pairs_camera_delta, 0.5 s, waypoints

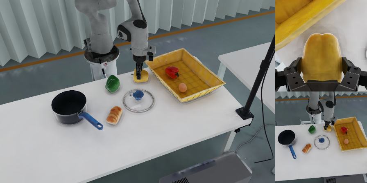R 11 -106 1561, 0 72 69, -12 69 -71, 67. Camera 1050, 0 -72 -69

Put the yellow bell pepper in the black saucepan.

position x=-27 y=-27 z=-52 rotation rx=+0.8 ry=+1.3 rz=+0.4 grip=-40
